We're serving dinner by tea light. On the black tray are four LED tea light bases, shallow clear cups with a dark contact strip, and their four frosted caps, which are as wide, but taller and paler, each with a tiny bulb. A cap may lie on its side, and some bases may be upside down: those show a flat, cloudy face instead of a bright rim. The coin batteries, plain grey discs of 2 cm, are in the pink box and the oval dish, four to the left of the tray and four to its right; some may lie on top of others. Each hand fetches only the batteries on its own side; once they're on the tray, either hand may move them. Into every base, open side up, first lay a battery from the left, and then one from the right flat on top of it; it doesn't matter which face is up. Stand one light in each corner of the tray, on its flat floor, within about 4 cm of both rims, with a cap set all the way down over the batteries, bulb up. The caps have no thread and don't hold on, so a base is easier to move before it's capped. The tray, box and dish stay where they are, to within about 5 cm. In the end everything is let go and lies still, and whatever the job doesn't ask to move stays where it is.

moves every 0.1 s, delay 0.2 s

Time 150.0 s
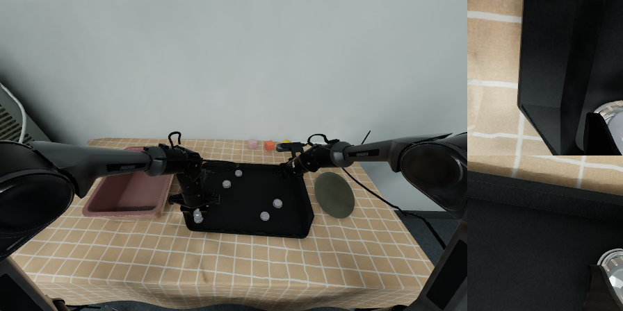C543 R550629361495587549599499512029 L470629316500600495600500503029

R500502499
hold
hold
R500501501 L499500498
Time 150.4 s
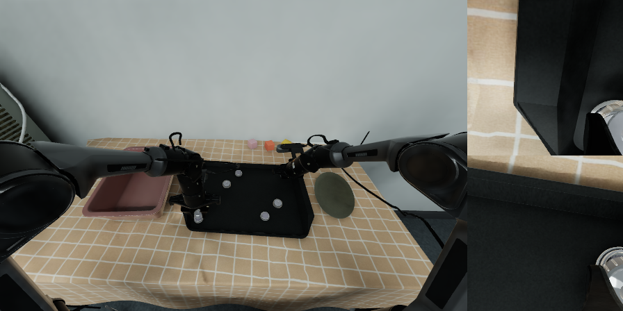C543 R550630361495587549599499512029 L470629316500600494600500504029

R500501503 L499500497
R500501504497500499500 L499500495502500500500
R500500505495500499500 L499499495504500500500
R500501503490500499500 L500498496509500500500
R500503501486500499500 L500497498513500500500
R500503499484500499500 L499498500516501500500
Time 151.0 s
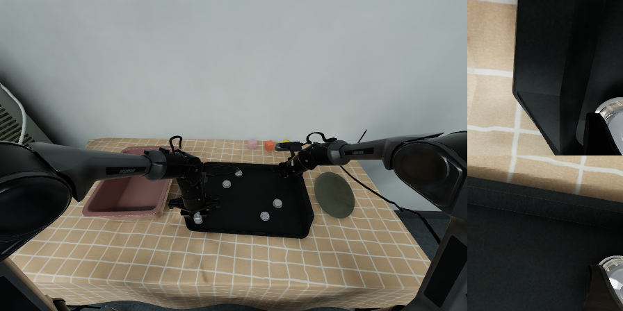C543 R550630363496589546599498513029 L470630313500600496600500505029

R500504498484500499500 L499498501516501500500
R500504497484500498500 L499498502516501500500
R499503497484500498500 L500497502516500500500
R499503497483500499500 L500499502516500500500
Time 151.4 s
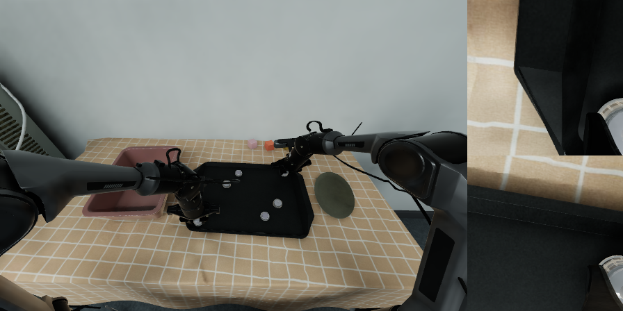C543 R550631365497595532599499513029 L470631312499599512600500505029

R499503497483500499500 L500501502517500500500
R499503495487500499500 L500501503513501500500
R499503495493500500500 L500501503508501500500
R498503497497500501500 L499502502503501500500
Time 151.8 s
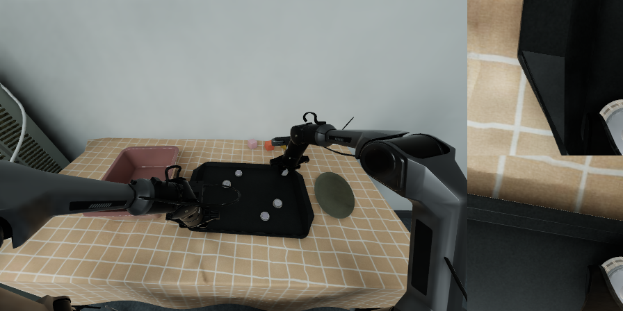C543 R550632366500599517599498513029 L470632312498596528600500506029

R498503498 L499502502
R498503497 L499501501
R498503497
R498503497 L499501501
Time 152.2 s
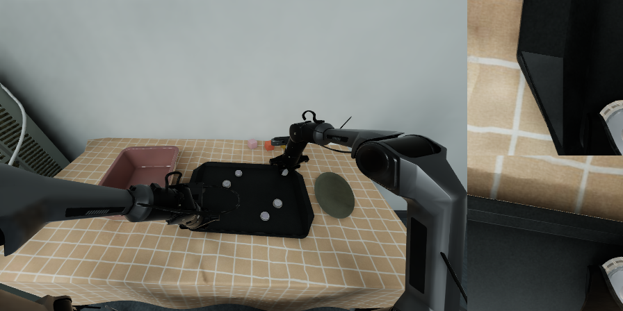C543 R550632366499599516599498513029 L470632312498595530600500506029

R498502497 L499501501
R498502497
R499502497
R499502497
R499502497
R499502497
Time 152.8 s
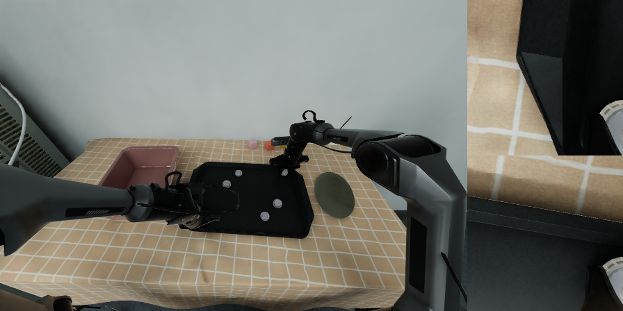C543 R550632366499599516599499513029 L470632312499595530600500506029

R499502497
R499501498
R499501498
R500501499
hold
hold
R500501499500500500514 L499501501500501501514
R500501499500500500509 L499501501500501501509
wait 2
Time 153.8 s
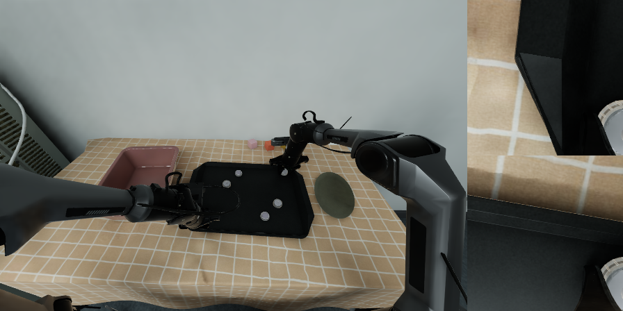C543 R550632366499599515599500513039 L470632313499595530600500505040

hold
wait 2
R500488499 L499488501501500500500
R500476499 L500477502
R495470493502498500500 L502465507503502498500
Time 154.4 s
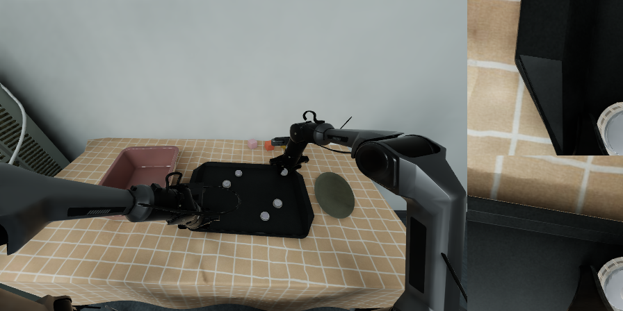C543 R550632366498599515599500513038 L470632313499595531600500504039

R490465489505496501500 L505459512504504497500
R484468484506493501500 L510464520503507498500
R482475478505491501500 L513471527501509500500
R481482475504490501500 L516479532499511502500
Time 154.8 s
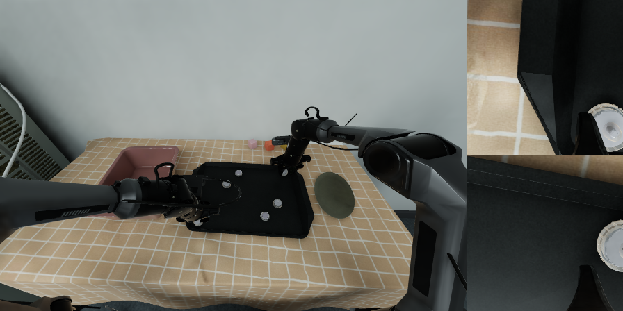C543 R548626359499599512599499516038 L471622316501594534600499498039

R481484475504490501500 L517485534497513504500
R481486475505490501500 L517491535495514504500
R480487475505489502500 L518494535494515503500
R480488475505489502504 L519496535494516502500
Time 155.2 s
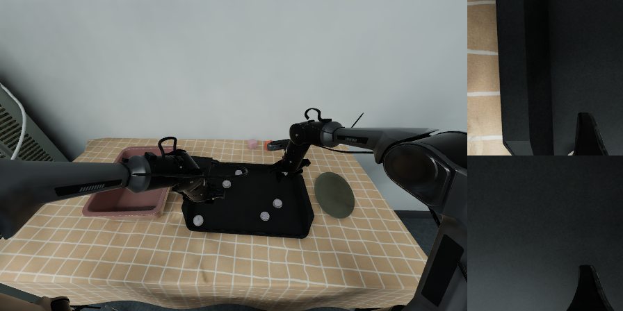C543 R543624347498599511596499527038 L476617328502595532599503485039

R480489475505488502500 L520497535495517501500
R479489475505488502500 L519497535496516500500
R479490475505488502500 L519497534497516499500
R478490475505488503500 L518497530498514498500
